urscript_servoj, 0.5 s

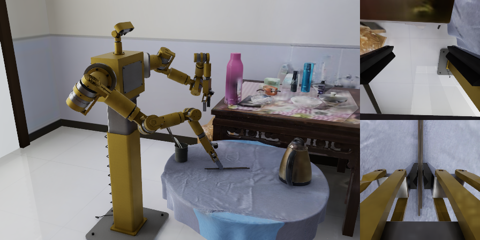R joints -40 92 49 -51 15 68 26, 582 -18 26, 46 20 -86, 40 -92 0, 9. L joints 34 48 -63 -114 -76 135 -69, 350 492 182, 1 0 -100, 1 -100 0, 91. Camera 945 -1673 920, -32 88 -34, 94 35 0
servoj([-0.6939, 1.6042, 0.8632, -0.8988, 0.2682, 1.1822, 0.4612]) # right
rq_move(230) # right
servoj([0.6017, 0.8447, -1.0977, -1.9969, -1.3344, 2.3477, -1.1980]) # left
rq_move(0) # left

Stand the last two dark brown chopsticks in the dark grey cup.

servoj([-0.6284, 1.5390, 0.9572, -1.1734, 0.4419, 1.5160, 0.6026]) # right
rq_move(255) # right
